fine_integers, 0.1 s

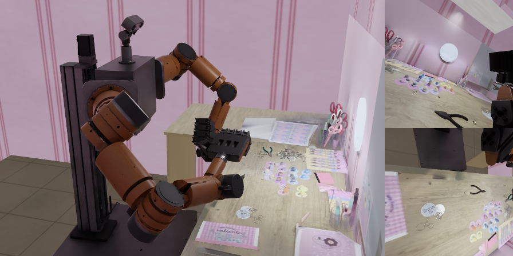R 473 -135 182, -6 47 -88, -78 -58 -25, 51, tips -97 -73 150, -104 -125 153, -80 -143 151, -37 -90 43, -19 -109 34. L 439 24 170, 89 -46 -7, -12 -38 92, 0, tips -100 87 135, -84 95 132, -44 81 109, -37 91 42, -18 109 34. Base. Camera 581 -1640 856, -15 93 -34, 99 16 0
47307,-13506,18170,-24472,11498,3698,5082,-9658,-7327,14951,-10394,-12546,15289,-7979,-14341,15076,-3678,-9008,4338,-1905,-10894,3444,43883,2448,16989,16654,6067,11193,2,-9989,8657,13527,-8445,9484,13163,-4365,8077,10933,-3732,9060,4159,-1838,10898,3422,0,0,0

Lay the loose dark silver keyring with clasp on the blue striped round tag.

47182,-13096,18475,-24407,11196,3664,4957,-9579,-7257,15008,-10395,-12550,15300,-7960,-14316,15074,-3696,-9027,4324,-1926,-10917,3424,44031,1303,17318,16704,5937,11060,0,-10027,8611,13592,-8468,9532,13213,-4370,8087,10941,-3735,9059,4147,-1836,10916,3467,1,0,-1
